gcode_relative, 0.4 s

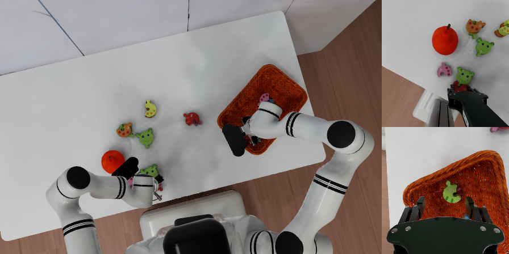R 307 -248 138, 1 -1 -100, 98 21 0, 62. L 208 107 23, 1 1 -100, 47 -88 0, 50. Camera 198 -24 1417, 13 -3 -99, -22 -97 0

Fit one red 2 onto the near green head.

T1 G91 G1 X0.0 Y0.0 Z0.0 A0.0 B0.0 C0.0 S63.2
T2 G91 G1 X0.3 Y0.1 Z-4.0 A0.0 B0.0 C0.0 S40.1
